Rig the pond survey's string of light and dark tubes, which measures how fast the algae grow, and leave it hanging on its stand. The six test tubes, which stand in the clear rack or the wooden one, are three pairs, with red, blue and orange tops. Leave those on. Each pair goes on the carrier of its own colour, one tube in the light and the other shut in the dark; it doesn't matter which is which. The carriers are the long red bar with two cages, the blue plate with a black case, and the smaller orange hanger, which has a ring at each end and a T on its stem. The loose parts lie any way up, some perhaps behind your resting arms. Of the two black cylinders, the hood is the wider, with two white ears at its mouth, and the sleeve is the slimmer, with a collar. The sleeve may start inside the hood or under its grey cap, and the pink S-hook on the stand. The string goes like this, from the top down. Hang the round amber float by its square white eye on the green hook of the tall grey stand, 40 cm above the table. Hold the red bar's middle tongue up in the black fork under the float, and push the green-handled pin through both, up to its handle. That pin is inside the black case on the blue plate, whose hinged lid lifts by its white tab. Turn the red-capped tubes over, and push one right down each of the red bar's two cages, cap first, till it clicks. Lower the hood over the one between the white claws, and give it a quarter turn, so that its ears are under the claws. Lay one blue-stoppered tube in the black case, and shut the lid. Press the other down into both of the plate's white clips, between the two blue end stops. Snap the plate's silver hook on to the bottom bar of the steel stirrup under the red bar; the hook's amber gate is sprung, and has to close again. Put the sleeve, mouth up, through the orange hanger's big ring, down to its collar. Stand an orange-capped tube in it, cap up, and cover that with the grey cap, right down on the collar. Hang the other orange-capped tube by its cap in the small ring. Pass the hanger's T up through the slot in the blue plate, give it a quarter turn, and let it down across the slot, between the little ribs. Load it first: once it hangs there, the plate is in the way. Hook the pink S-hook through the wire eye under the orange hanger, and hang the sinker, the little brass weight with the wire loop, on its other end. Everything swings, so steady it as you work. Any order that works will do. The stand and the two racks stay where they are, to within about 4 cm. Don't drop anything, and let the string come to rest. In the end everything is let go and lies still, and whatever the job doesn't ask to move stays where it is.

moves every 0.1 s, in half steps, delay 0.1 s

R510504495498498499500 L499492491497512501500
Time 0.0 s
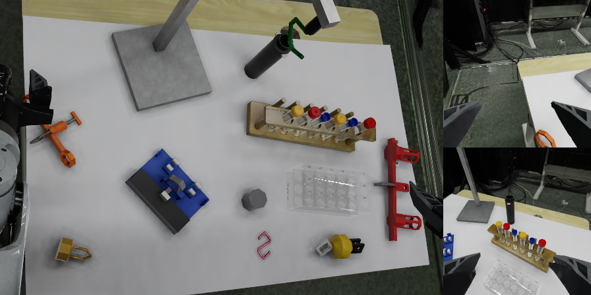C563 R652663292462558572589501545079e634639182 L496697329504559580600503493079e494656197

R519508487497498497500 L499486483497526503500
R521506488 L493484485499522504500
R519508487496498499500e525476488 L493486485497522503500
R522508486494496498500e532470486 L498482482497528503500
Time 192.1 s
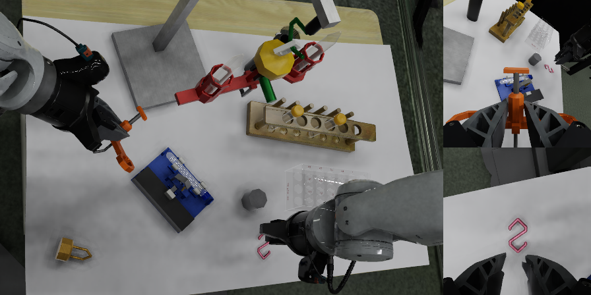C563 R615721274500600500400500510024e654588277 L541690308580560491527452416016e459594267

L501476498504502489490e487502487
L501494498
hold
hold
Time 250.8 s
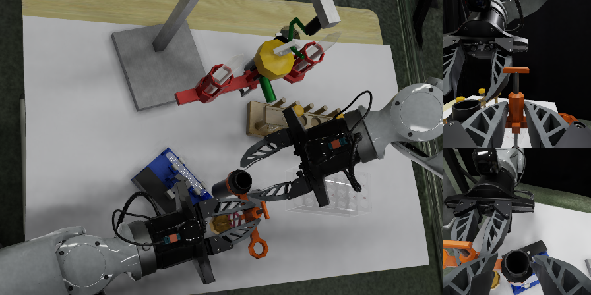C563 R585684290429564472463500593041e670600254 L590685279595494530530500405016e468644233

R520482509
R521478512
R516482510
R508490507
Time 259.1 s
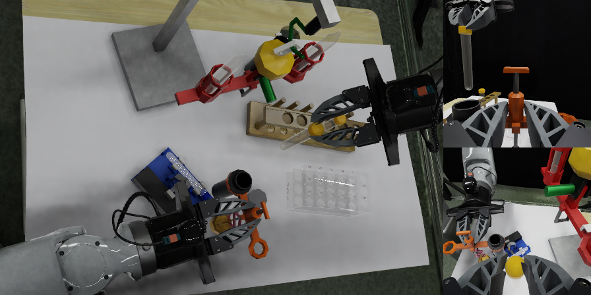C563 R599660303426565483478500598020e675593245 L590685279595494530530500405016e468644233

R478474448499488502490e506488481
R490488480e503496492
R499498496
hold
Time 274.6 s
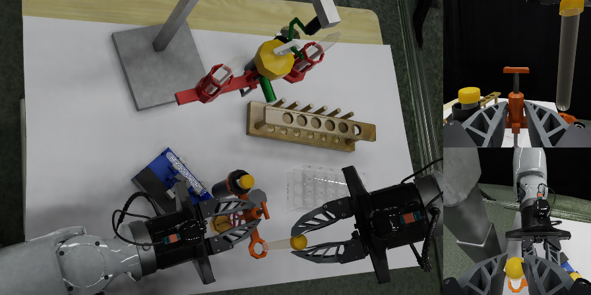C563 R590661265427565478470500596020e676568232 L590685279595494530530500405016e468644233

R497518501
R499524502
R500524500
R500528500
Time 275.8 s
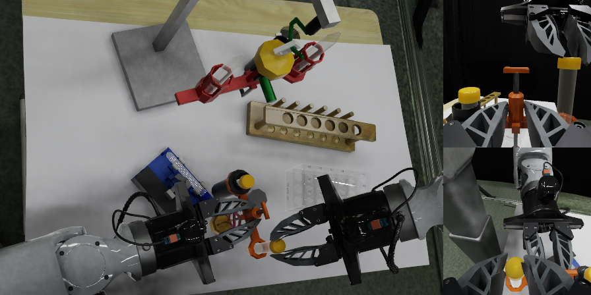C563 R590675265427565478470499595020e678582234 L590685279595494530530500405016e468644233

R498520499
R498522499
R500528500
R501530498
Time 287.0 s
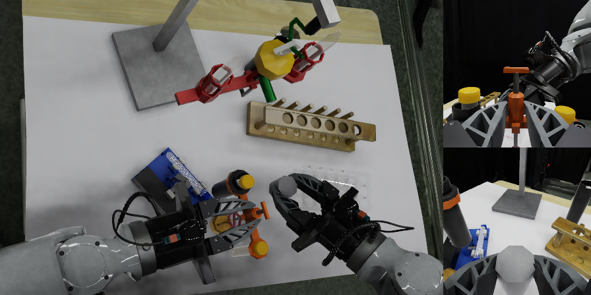C563 R608701294443549566576501565035e677602222 L590685279595494530530500405016e468644233

R496478507501474498490
R494478506503474499490
R490474503502470501490
R496476507503476499490
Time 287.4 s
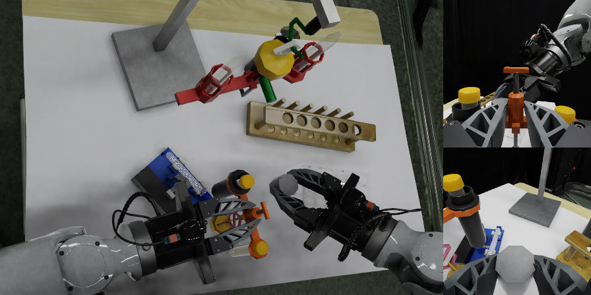C563 R606697293431550553561501579035e678597227 L590685279595494530530500405016e468644233

R497476509501476498490
R490474503500470500490
R497476509503476499490
R497478509503476499490
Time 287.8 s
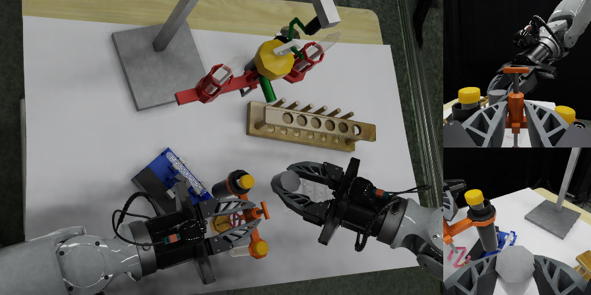C563 R604692294422550539545501589035e678595230 L590685279595494530530500405016e468644233

R492474506501470498490
R494476511503476499490
R494476511504476501490
R492474506502470501490
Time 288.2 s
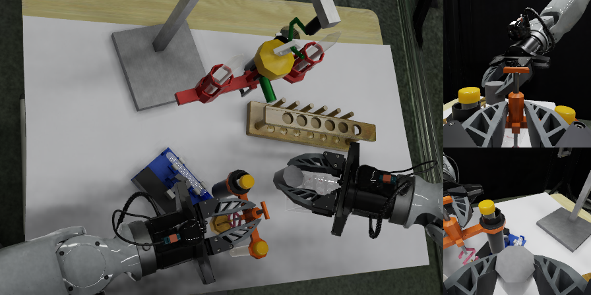C563 R603688294417550525529500596035e678595231 L590685279595494530530500405016e468644233

R494474513502478501490
R493472514504478501490
R491474508502470501490
R492476512502476501490
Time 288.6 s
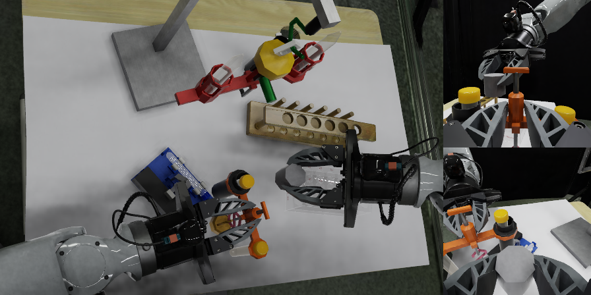C563 R601684293414550505507501600035e676603230 L590685279595494530530500405016e468644233

R490474516504478501490
R491472508502472501490
R490474511502476501490
R490474511504476501490
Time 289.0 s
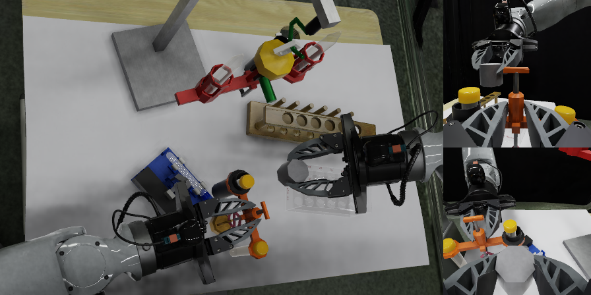C563 R600679293414550490490501599035e674610232 L590685279595494530530500405016e468644233

R489472507502470501490
R490476509502476501490
R494486513503490503490
R499498504e501492511
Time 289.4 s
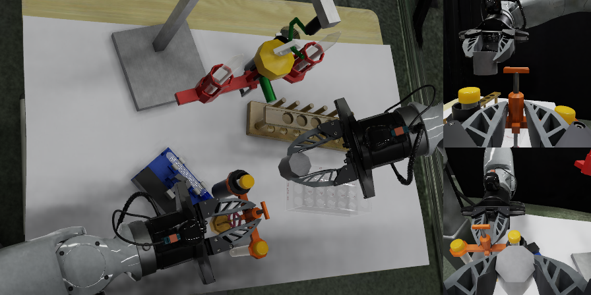C563 R598674295417550475471500596035e670617238 L590685279595494530530500405016e468644233

Re504488506
hold
hold
hold
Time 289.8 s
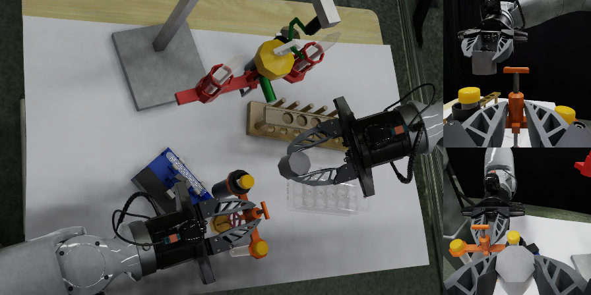C563 R598674295417549475471500596035e670616239 L590685279595494530530500405016e468644233

R489500496
R477500492
R472502488
R473504487
R480502489e504486506
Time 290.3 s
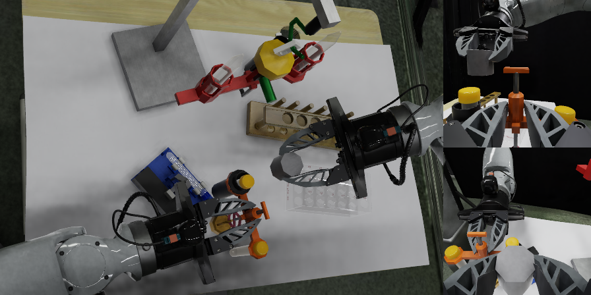C563 R594674294417550475471499596035e670616239 L590685279595494530530500405016e468644233

R480502489e506484508
R480502491
R476500490
R478500490
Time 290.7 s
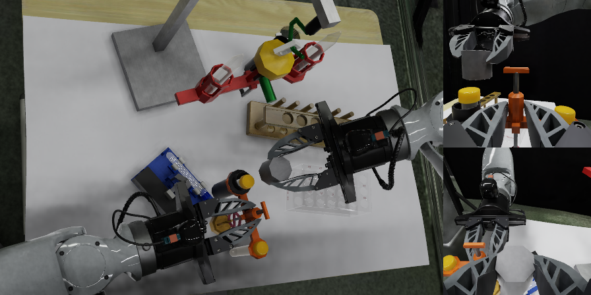C563 R589675292417550475471500596035e671615240 L590685279595494530530500405016e468644233

R484502492
R484502492
R483502494
R481502494
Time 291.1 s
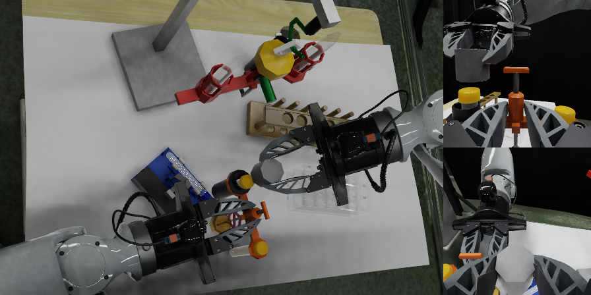C563 R586675291417550475471499596035e671615240 L590685279595494530530500405016e468644233

R483502494
R486500493
R487500494e501494504
R489502494
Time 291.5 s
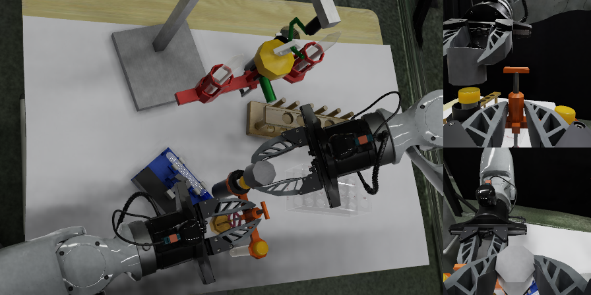C563 R583675290417549475471499596035e670616240 L590685279595494530530500405016e468644233

R492500497
R496500499
hold
R498504499
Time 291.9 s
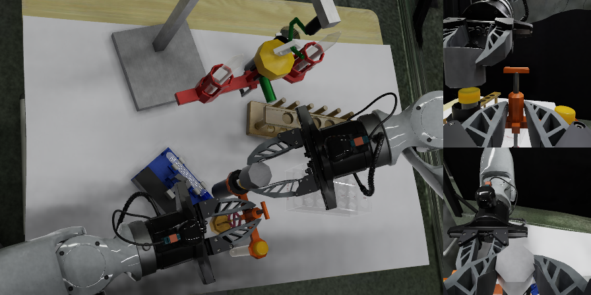C563 R582675289417550475471500596035e670615240 L590685279595494530530500405016e468644233

R498508499
R498510499
R500508500
R500508500
R500510500
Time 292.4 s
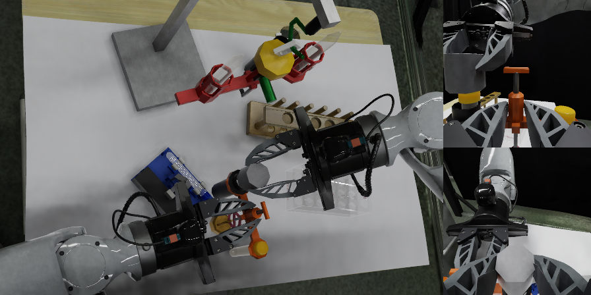C563 R582676289417550475471500596035e670616240 L590685279595494530530500405016e468644233

R498508499
R498508499
R497508501
R499508502
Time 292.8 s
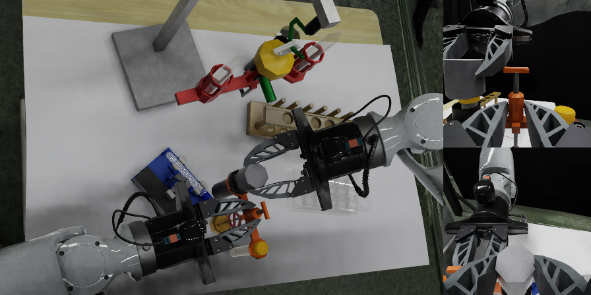C563 R581677289417550475471500596035e670617240 L590685279595494530530500405016e468644233

R499508502
R499508502
R498506499
hold
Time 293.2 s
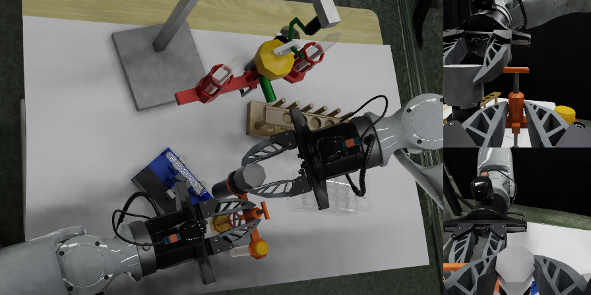C563 R581679290417550475471500596035e669618241 L590685279595494530530500405016e468644233

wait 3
R499504496
R499506497
R500506500
R498504499
hold
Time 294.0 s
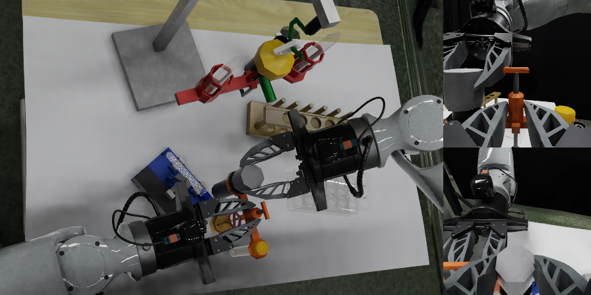C563 R581680290417550475471500596035e669618241 L590685279595494530530500405016e468644233

R499502497
hold
R501502498
R502502501
R501504503
R499504502
R500508500
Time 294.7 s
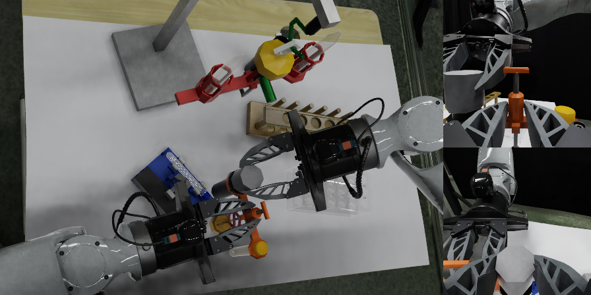C563 R581681290417549475471500596035e669619241 L590685279595494530530500405016e468644233

R500510500
R501514498
R503514499 L503496499
R503512499 L503494499
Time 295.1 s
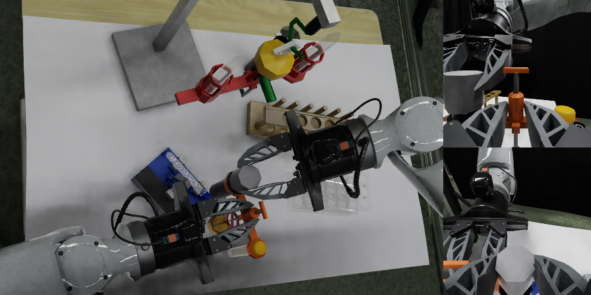C563 R581682290416549475471499596035e668620241 L590686279595495530530500405016e468644233

R503510497 L504494499
R503508497499500497514 L504494499
R503508499499500497514 L503494499
R503506499499500497512 L503494499
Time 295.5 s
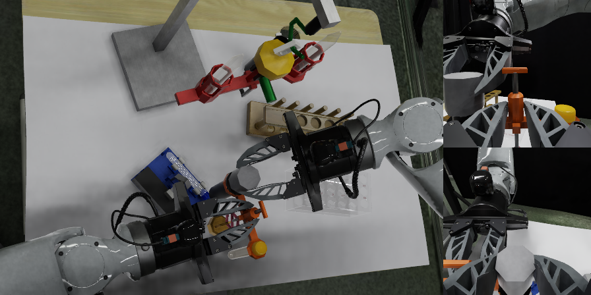C563 R581683290417549475470499596041e668620241 L590686279595494530530500405016e468644233

hold
hold
hold
hold
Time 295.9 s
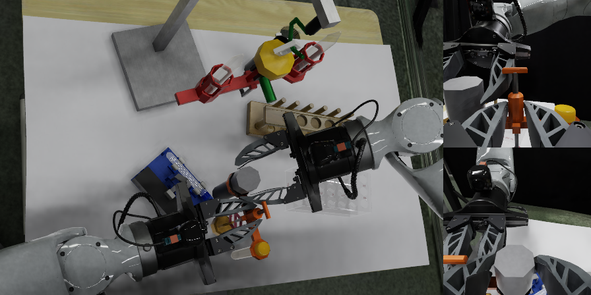C563 R581683289417550475471500596047e668620241 L591685279595494530530500405016e468644233

R510494501
R520486505
R526484509
R526484511
R520488509
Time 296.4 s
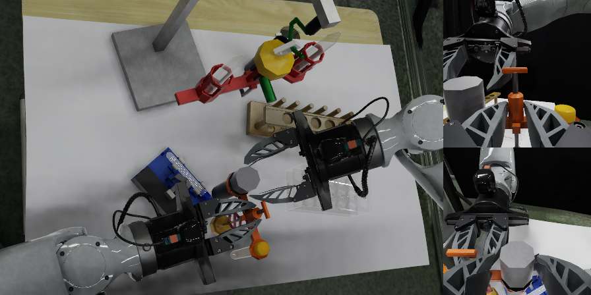C563 R584681290417550474470500595047e669618241 L591685279595494530530500405016e468644233

R518484508
R519478506
R520476509e512472502
R519476506e511472504
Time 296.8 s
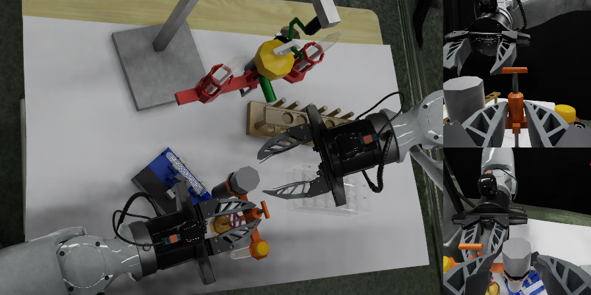C563 R588677291417550474470500596047e670615241 L591685279595494530530500405016e468644233

R515482505
R508492503
hold
hold
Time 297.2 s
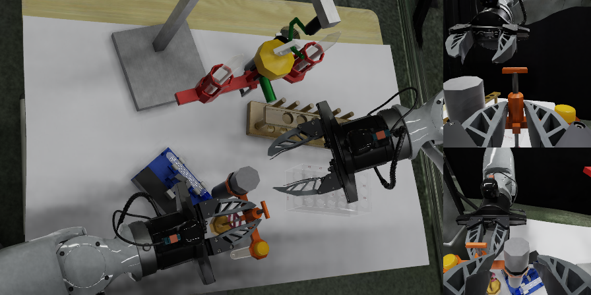C563 R590674292417550474470500596047e672612241 L591685279595494530530500405016e468644233

hold
R490502499500502500478
R479504495500502500478
R474506491500500500468
R472508490500498500479
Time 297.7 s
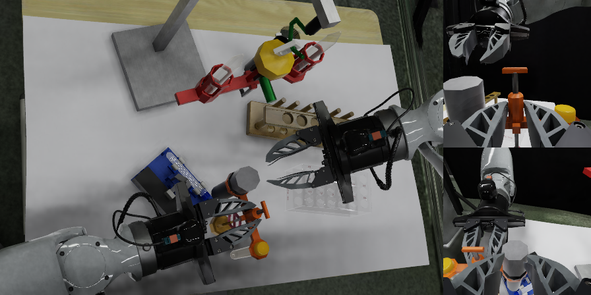C563 R588675292417550475471500596021e671612241 L591685279595494530530500405016e468644233

R483508494500500500491
R492508497
R500510500
R500512500
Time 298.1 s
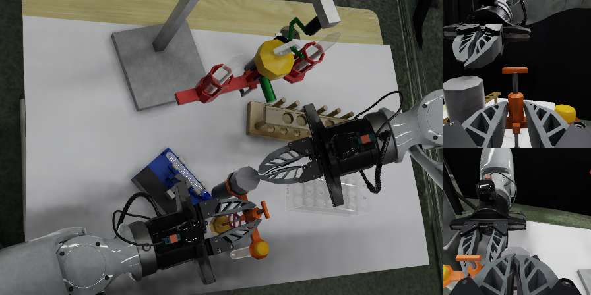C563 R585676291417550475471500596002e671614241 L591685279595494530530500405016e468644233

R500512500
R501512498
R501508498
R500506500
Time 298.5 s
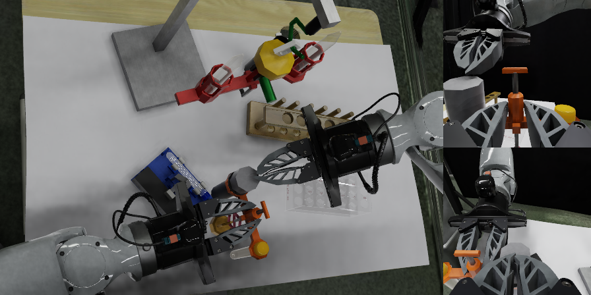C563 R586678291417550475471500596002e671614241 L591685279595494530530500405016e468644233

R508494503500500500524
R515484505500500500524
R521480507500500500513
R520480509
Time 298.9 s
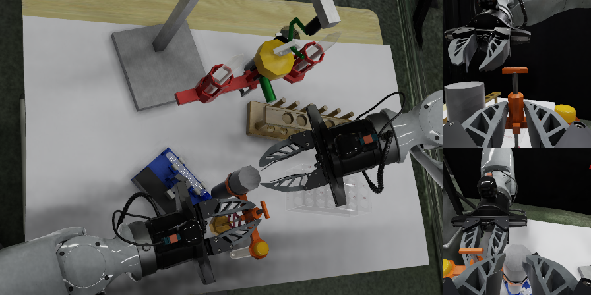C563 R587677291417550475471500596025e671614241 L590685279595494530530500405016e468644233

R520480509
R520478509
R519480506
R511490504
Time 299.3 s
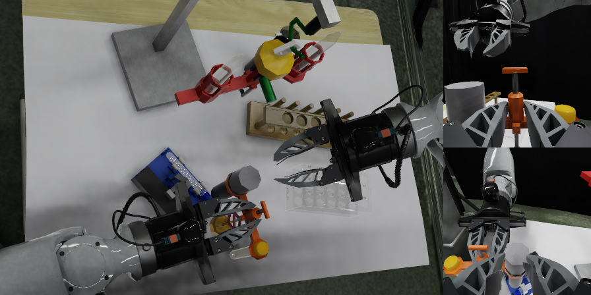C563 R591672292417550474471500596025e672611241 L590685279595494530530500405016e468644233

R504498501
hold
hold
L497498501501498498490e500502494
L485494506499496496490e497504478
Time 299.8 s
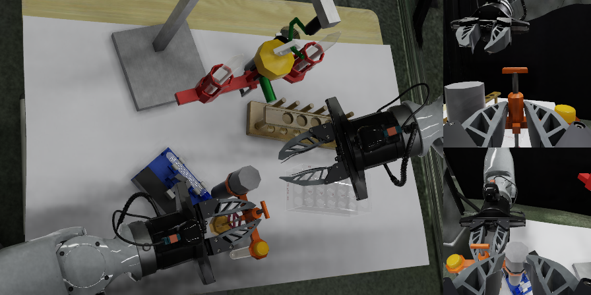C563 R592671293417550475471500596025e673610241 L590685279595494530530500405016e468644232

L468494508496492492490e491506457
L446494511497486490490e485504440
L429496510497482490490e482502424
L411502506498482493490e480496415
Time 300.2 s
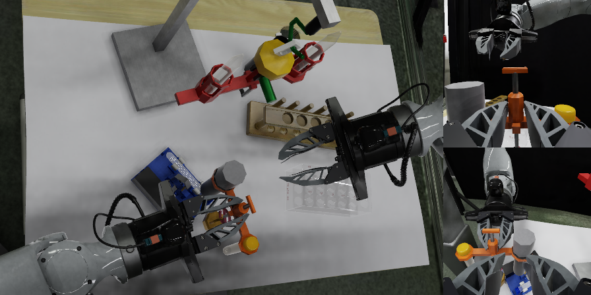C563 R592671293417550475471500596025e673610241 L583684281593489536536498407016e466645224

L399508499499484496490e479488413
L391512492500484500490e477480414
L391516486501486504490e477474418
L399514480502488507490e480472428
